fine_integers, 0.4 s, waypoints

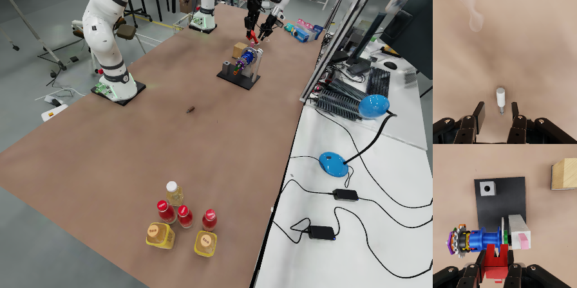R 547 -3 302, 6 1 -100, 14 99 1, 31. L 509 515 57, -26 -33 -91, 78 -63 0, 39. Camera 834 -1081 767, -20 53 -83, 89 44 6
54750,-270,30151,2222,30790,171,3104,50904,51493,5660,26134,12451,-5749,3867

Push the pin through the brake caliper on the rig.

55523,202,28417,1219,30519,182,72,50881,51477,5682,26131,12440,-5765,3829
